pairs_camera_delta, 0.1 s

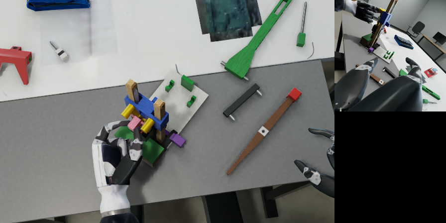R 258 69 855, -89 -37 27, 30 -92 -27, 57, tips 21 83 176, 23 157 190, 2 93 123, -16 98 125, -34 101 121. L -62 25 836, 53 -80 -28, -72 -60 35, 13, tips 11 95 168, 13 131 178, 20 94 118, 37 92 111, 53 94 119. Camera 1018, 0 -27 -96

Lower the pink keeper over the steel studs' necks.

R: position x=+0 y=+0 z=+0 rotation rx=+0.0 ry=+0.0 rz=+0.0 grip=+1 thumb thumb_x=+0 thumb_y=+0 thumb_z=+0 index index_x=+0 index_y=+0 index_z=+0 ring ring_x=+0 ring_y=+0 ring_z=+0 | L: position x=+2 y=-1 z=+0 rotation rx=+0.2 ry=-0.1 rz=+0.1 grip=-13 thumb thumb_x=+0 thumb_y=+0 thumb_z=+0 index index_x=+0 index_y=+0 index_z=+0
